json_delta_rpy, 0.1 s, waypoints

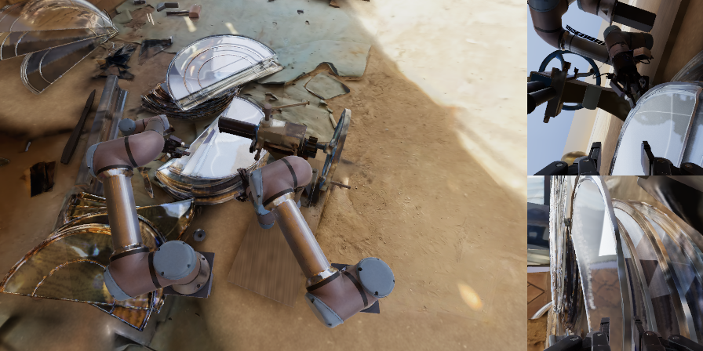R 550 193 98, 77 47 -43, -36 -22 -90, 27. L 614 468 174, -8 -99 -9, -25 11 -96, 44. Camera -185 34 1357, 50 2 -87, 8 -100 2

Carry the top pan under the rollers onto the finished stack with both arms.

{"right": {"position": {"x": -0.7, "y": 0.1, "z": -1.0}, "rotation": {"roll": -0.5, "pitch": -0.2, "yaw": 0.1}, "grip": 0.00}, "left": {"position": {"x": -0.3, "y": 0.0, "z": 0.1}, "rotation": {"roll": 0.0, "pitch": -0.2, "yaw": 0.2}}}
